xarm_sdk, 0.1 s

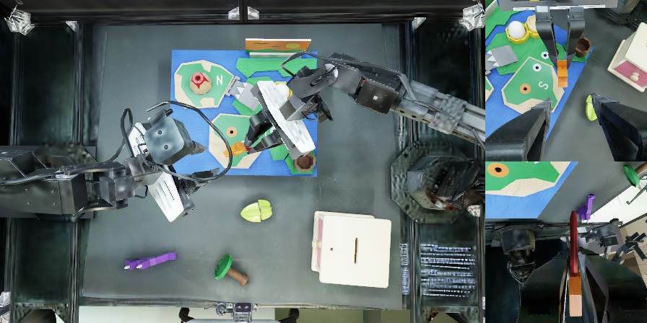R 68 -15 222, -47 55 -69, -85 -48 20, 6. L 37 58 305, 22 -69 -68, -84 -49 22, 36. Camera 6 -14 861, 5 2 -100, 0 -100 -2
right.set_servo_cartesian([68.0, -15.5, 221.5, 163.9, 43.8, -72.1])
right.set_gripper_position(90)
left.set_servo_cartesian([37.4, 57.8, 304.7, 162.1, -44.0, -47.4])
left.set_gripper_position(527)

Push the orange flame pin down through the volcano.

right.set_servo_cartesian([65.5, -15.5, 220.8, 163.1, 43.7, -72.7])
right.set_gripper_position(0)
left.set_servo_cartesian([37.3, 57.9, 304.9, 162.1, -44.0, -47.4])
left.set_gripper_position(518)
